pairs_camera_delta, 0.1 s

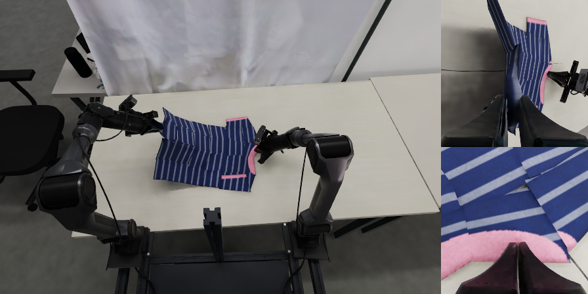R 163 12 1064, -47 21 86, 46 -77 44, 0. L -222 -70 863, 62 9 78, 75 -36 -56, 11. Camera 939, -2 -51 -86

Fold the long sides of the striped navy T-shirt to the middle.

R: position x=+2 y=+10 z=+0 rotation rx=-0.5 ry=+0.5 rz=-0.6 | L: position x=-17 y=+21 z=+39 rotation rx=-1.4 ry=+2.6 rz=-0.3 grip=-11
